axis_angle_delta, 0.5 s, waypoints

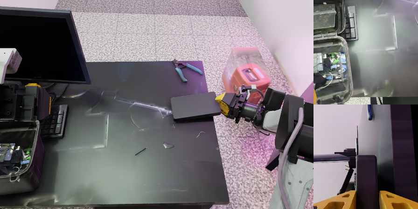R 518 -239 32, 51 85 -14, -3 -15 -99, 19. L 280 272 323, 49 0 -87, 0 -100 0, 93. Camera 2 -11 696, 60 0 -80, 0 -100 0

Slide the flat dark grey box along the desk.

right position: -0.1 -3.4 0.2; rotation: 0.21 -0.73 -0.65 0.8; gripper: 0.7
left position: 0.0 0.0 0.0; rotation: 0.44 0.14 -0.88 0.1; gripper: 9.3
